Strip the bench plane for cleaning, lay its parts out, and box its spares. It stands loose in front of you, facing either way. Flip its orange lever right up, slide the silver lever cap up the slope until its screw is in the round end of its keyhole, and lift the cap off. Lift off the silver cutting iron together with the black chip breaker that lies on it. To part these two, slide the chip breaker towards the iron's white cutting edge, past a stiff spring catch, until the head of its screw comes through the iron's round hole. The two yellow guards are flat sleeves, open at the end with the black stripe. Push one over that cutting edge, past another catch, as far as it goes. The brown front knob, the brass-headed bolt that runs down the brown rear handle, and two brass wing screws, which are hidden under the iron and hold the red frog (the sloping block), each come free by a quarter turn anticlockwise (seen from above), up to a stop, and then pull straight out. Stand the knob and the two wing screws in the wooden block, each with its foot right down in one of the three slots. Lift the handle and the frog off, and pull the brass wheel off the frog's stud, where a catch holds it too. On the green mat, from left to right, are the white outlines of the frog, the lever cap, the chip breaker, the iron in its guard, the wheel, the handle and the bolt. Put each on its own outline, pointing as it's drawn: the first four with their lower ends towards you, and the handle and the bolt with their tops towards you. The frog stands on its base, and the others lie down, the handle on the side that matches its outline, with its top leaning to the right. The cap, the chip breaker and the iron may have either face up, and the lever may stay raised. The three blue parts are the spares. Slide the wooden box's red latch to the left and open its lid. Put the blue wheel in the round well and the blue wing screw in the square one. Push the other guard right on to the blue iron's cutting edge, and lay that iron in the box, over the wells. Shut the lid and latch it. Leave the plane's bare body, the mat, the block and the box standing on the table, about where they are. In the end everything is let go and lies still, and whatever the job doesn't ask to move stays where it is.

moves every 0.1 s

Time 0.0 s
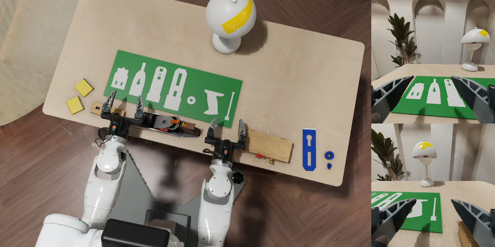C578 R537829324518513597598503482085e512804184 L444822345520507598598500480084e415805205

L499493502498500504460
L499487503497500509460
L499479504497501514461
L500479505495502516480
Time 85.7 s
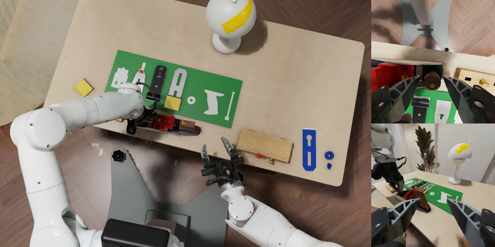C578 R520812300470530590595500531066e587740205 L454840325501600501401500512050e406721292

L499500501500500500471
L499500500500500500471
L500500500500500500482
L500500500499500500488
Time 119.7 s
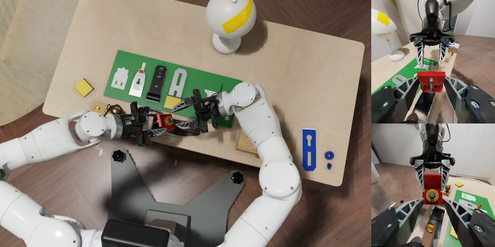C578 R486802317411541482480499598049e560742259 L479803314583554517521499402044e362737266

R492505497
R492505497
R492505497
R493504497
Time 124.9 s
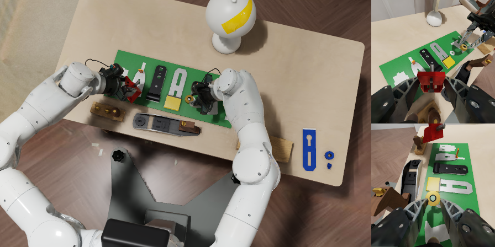C578 R501831342446584505516504599032e544743268 L447818351552583519561480423044e373736277

R505526510501506491490 L489506516495492506490
R505526506501506491490 L489506516496491506490
R506531508501508489490 L485509519494487508490
R501531502500504494490e490520500 L485510520494485509490
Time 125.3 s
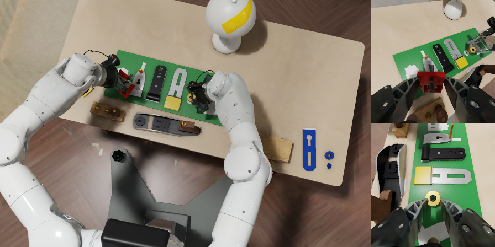C578 R503842346459590511525500597032e539747270 L441822359539590520575482436044e379737282

R499527499e490523499 L487509520495485509490
R499515499 L488510517495485509490
R498506499 L488511517496485509490
L490512515496484509490e526498513
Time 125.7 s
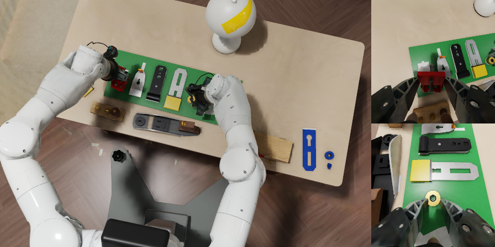C578 R503847346459590511526500596032e537752269 L436827366522595521589489456044e387739287

L491513513497484509490e528497513
R499501499 L491512511499486510490
R499501499 L493512508499487508490
L498515502499493504490
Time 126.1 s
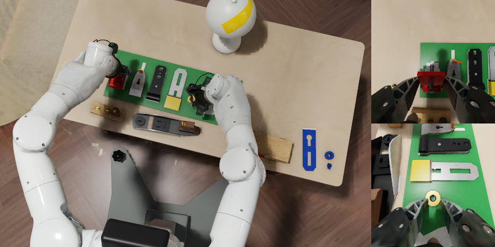C578 R503847346459590511526500597032e537752269 L432832369506598521597499475044e396740290

L501514501
L500513500
L500509500e507498503
L501506501e510496503
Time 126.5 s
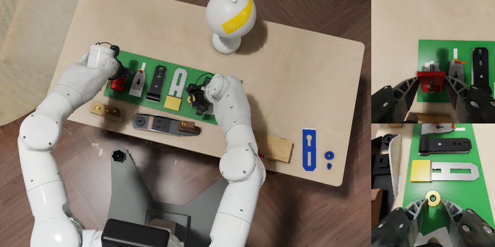C578 R503848346459590511526500597032e537752269 L433837369506598521597499476044e399742291

L500503505
L501501506
L501503505
L501504504
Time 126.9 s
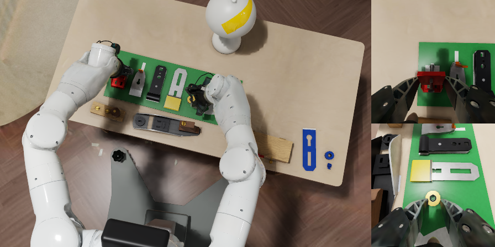C578 R503848346459590511526500597032e537752269 L433838372506598521597500476044e402742292

L501504504
L501503502e509498502
Le506496502
hold
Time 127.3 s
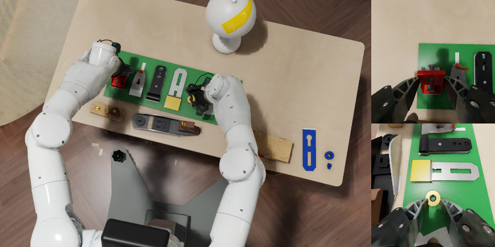C578 R503848346459590511526500597032e537752269 L433839373506598521597500476044e405742293

hold
hold
R500500500500500500514 L500500499499500500516
R500500500500500500510 L500500499499500500516
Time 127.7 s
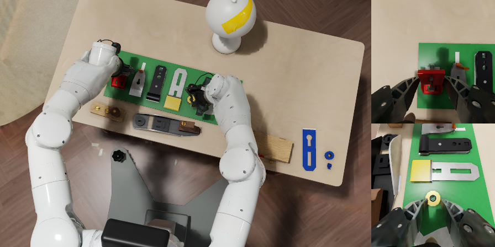C578 R503848346459590511526500597038e537752269 L433839373505598521597500476052e405742293

R500500500500500500507 L500500499500500500512
hold
hold
L498499501
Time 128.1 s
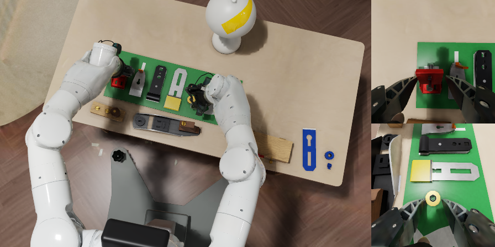C578 R503848346459590511526500597042e537752269 L434839372506598521597500475058e405741293

hold
R504492499 L499491499
R507484498 L499482497
R512476500 L500475496
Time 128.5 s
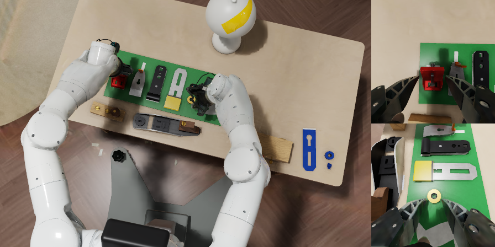C578 R504844345459590510526501597042e540749269 L432835371505598521597500476058e402739292

R512474499 L501473495
R508484500 L501483497
R503494501 L502494499
L501500498
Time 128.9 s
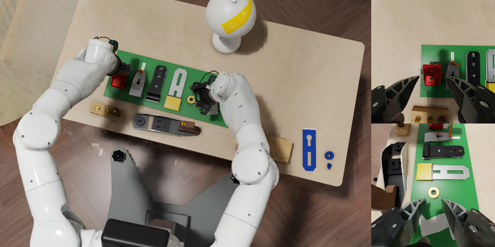C578 R507839345459590511526500597042e544744268 L433829370505598521597500476058e399735291

L501501499
hold
hold
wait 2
R500490498500505498475 L494490497500505500511
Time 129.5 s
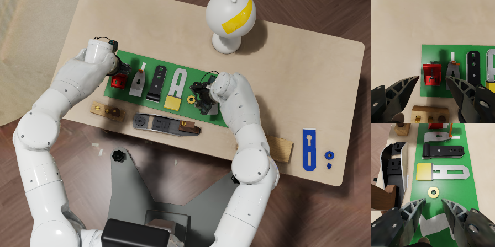C578 R507839344460591512528500596037e545743268 L433829370506598521597500474061e398734291

R499480497499509496475 L488481495500509500511
R494473493499509496486 L474487493501510499507
R491475490499510495500 L468499489501511499500
R490477487499510496500 L464507486500511500500e477490489
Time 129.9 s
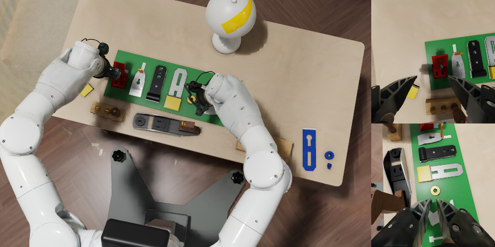C578 R506830341469594516543499590017e551735265 L423826366510597520591499459069e389731287

R489480487500510497500 L468509487500511500500e483490490
R491483486500510496500 L466513488501511501500
R490484485500510496500 L466515488501510500500
R489485487500510497500 L468517487500511499500
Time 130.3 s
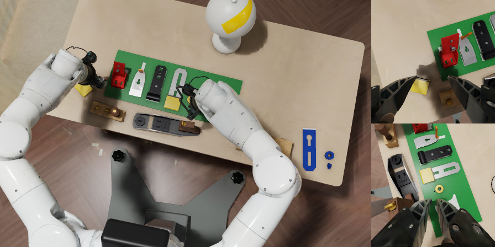C578 R503823336478596520557496582017e556730262 L411831362514597520583499444069e382729283

R490488487500510497500 L468517488501511500500
R490489487501511497500 L467518488501510500500
R489490486501512497500 L469520487500510500500
R489491485501513496500e500495500 L468521488501511500500
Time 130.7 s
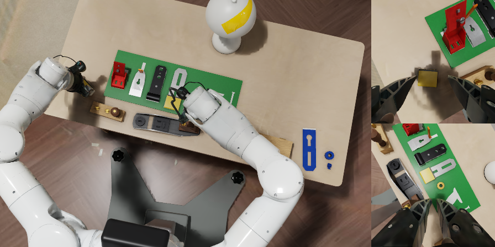C578 R501819331488596524571491570017e558731260 L399838358519596519572500431069e378731281

R490494488501509498500e496487502 L475516490501508500500
R494493489502510496500 L485508494
R495492487503515495500 L496502499
R489492484504515495500
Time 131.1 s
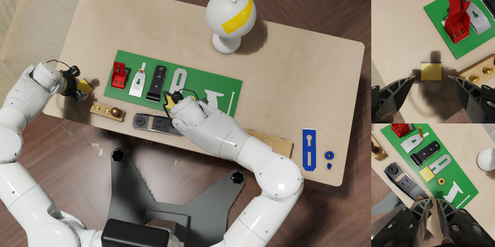C578 R498816326499596529583484554017e556727261 L394841356519596519569500428069e376732280

R490492486504516495500e483478508
R492495486504516495500e481479508
R495494489506515495500
R494496487506515496500
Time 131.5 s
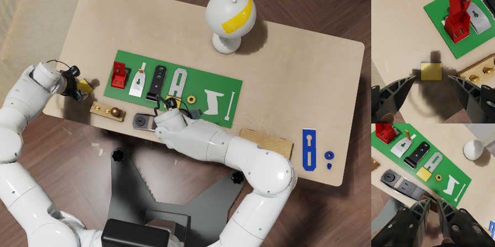C578 R495813321513593535592475530017e550722264 L394841356519596518569500428069e376732280

R493497487506516496500
R492498488507515496500
R492499489507514497500
R494501491504508499500
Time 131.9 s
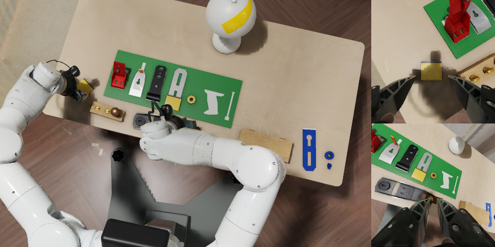C578 R493812317526588540595469508017e543721268 L394841356519596518569500428069e376732280

R495502493504507499500e484492505
R497502494505510498500e479489505
R497501494506509497500
R499504496506510498500
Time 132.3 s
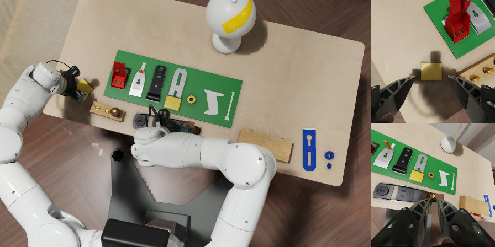C578 R492813315533584543594467492017e536719270 L394841356519596518569500428069e376732280

R498507496506510498500
R499506497504507498500e479494504
R499504498e486490501
R501498503
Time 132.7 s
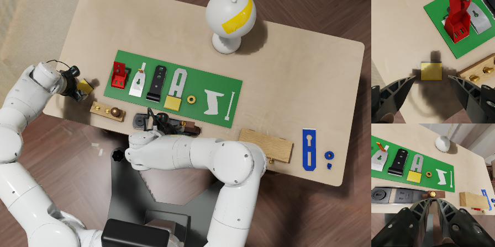C578 R492814314538581544592465483017e530718271 L394841356519596518569500428069e376732280

hold
hold
hold
R502506503
R504511504501499501500
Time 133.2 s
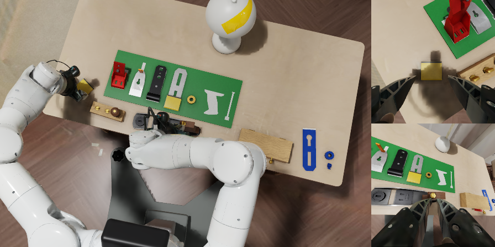C578 R492815315538581545592466483017e530718271 L394841356519596518569500428069e376732280

R504511503
R504509502
R503507503e495497500
R504507503e495497500
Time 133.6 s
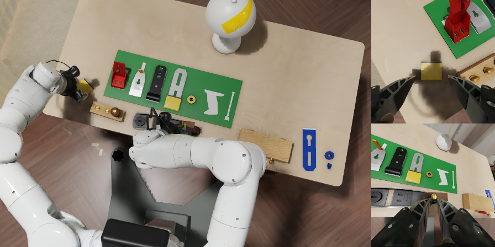C578 R493819316537581545593467484017e530719271 L394841356519596518569500428069e376732280

R504505504
R504506504
R503507503
R502505502
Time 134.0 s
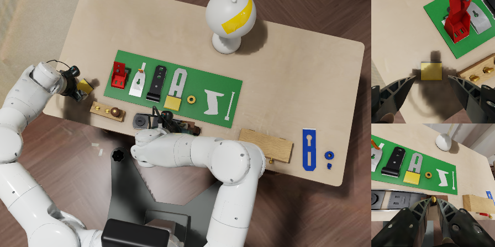C578 R495821317537581545593466483017e529720271 L394841356519596518569500428069e376732280

R501502500
hold
hold
hold
R500501500499500500482
